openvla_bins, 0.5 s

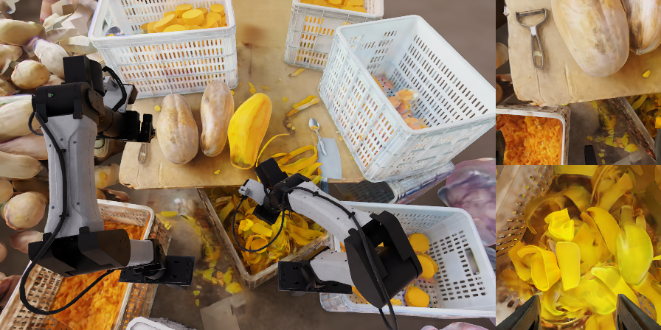R 50 143 842, -24 37 90, 49 -75 44, 51. L -293 -83 675, 3 8 100, 100 5 -3, 98. Camera 1214, 1 -51 -86

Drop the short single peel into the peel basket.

128 128 128 129 128 128 133 128 128 128 128 128 128 255
